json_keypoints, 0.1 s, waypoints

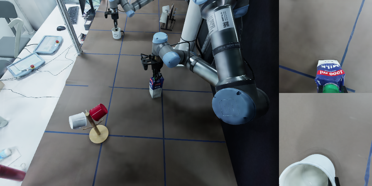R 669 -323 67, -1 11 -99, 15 -98 -11, 8. L 279 448 204, 0 0 -100, 32 -95 0, 34. Camera 355 1146 991, 3 -58 -81, -100 -5 0
{"right": {"points": [671.1, -335.5, 186.7, 667.3, -309.0, 68.9, 671.5, -336.3, 65.9]}, "left": {"points": [278.9, 448.0, 324.0, 287.8, 421.8, 204.1, 270.3, 473.3, 203.9]}}

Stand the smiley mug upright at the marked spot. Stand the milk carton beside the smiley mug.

{"right": {"points": [671.3, -337.3, 214.7, 668.0, -314.7, 96.4, 671.0, -334.5, 94.3]}, "left": {"points": [278.3, 448.0, 346.0, 287.8, 422.0, 226.2, 270.3, 473.1, 225.8]}}
